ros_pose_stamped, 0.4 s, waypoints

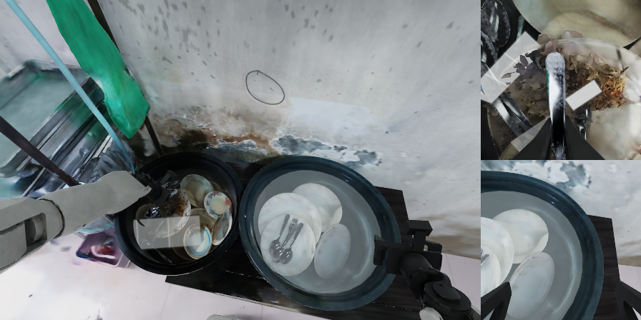R 391 -305 1099, 78 -10 -62, 1 -99 17, 89. L 546 442 808, 21 -15 -97, -53 -85 2, 11. Base. Head 8 55. Camera 151 67 1722, 57 8 -82, 14 -99 0
right_pose: {position: {x: 0.3909, y: -0.3052, z: 1.0988}, orientation: {x: 0.898, y: 0.040, z: 0.432, w: 0.074}}
right_gripper: {position: 0.0892}
left_pose: {position: {x: 0.5459, y: 0.4422, z: 0.8079}, orientation: {x: 0.954, y: -0.270, z: 0.121, w: 0.043}}
left_gripper: {position: 0.0111}
base: {forward: 0.0000, left: 0.0000, turn_left: 0.000}
head: {pan: 0.142, tilt: 0.965}

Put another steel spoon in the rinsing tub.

right_pose: {position: {x: 0.3910, y: -0.3060, z: 1.0993}, orientation: {x: 0.900, y: 0.038, z: 0.429, w: 0.073}}
left_pose: {position: {x: 0.5478, y: 0.4435, z: 0.8142}, orientation: {x: 0.954, y: -0.269, z: 0.124, w: 0.042}}
left_gripper: {position: 0.0000}
base: {forward: -0.0002, left: 0.0001, turn_left: 0.001}
